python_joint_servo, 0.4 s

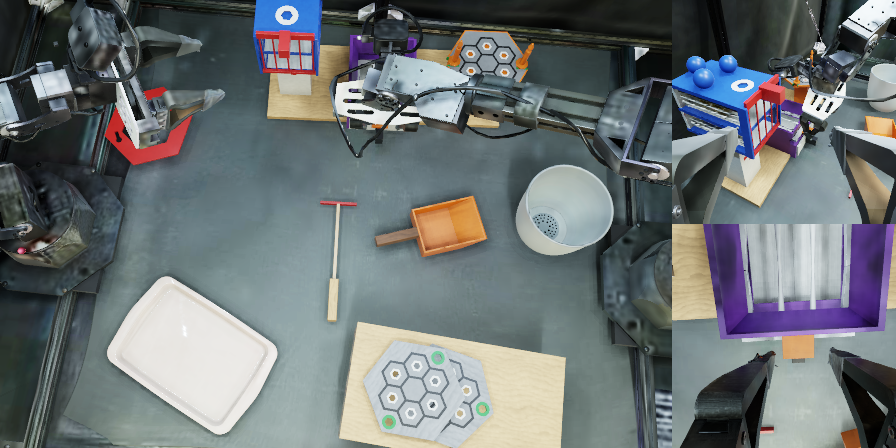R joints -20 29 -9 -15 64 74, 209 -17 61, 25 1 -97, 4 -100 0, 40. L joints 30 -55 61 9 8 -9, 151 214 271, 49 -83 -27, -86 -51 0, 65. Camera -225 24 916, 29 2 -96, 10 -99 1
right.servo_j([-0.346, 0.504, -0.158, -0.265, 1.119, 1.300])
right.gripper.move(0.040)
left.servo_j([0.519, -0.958, 1.072, 0.162, 0.139, -0.165])
left.gripper.move(0.065)

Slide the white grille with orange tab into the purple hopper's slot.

right.servo_j([-0.200, 0.463, -0.018, -0.542, 1.045, 1.574])
